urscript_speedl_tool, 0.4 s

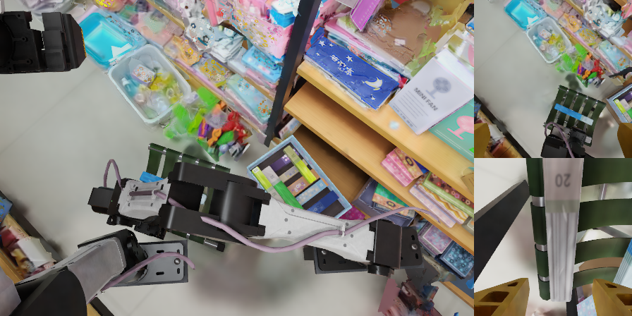R -184 882 98, 10 99 -3, 31 0 95, 44. L -266 378 262, -4 85 52, 100 1 6, 93. Camera 704, 0 96 28, 100 0 0

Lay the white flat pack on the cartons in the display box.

speedl(in_tool([0.001, 0.003, 0.013, 0.00, 0.00, 0.00]), a=5) # right
rq_move(135) # right
speedl(in_tool([0.000, 0.000, 0.000, 0.00, 0.00, 0.00]), a=5) # left
rq_move(0) # left
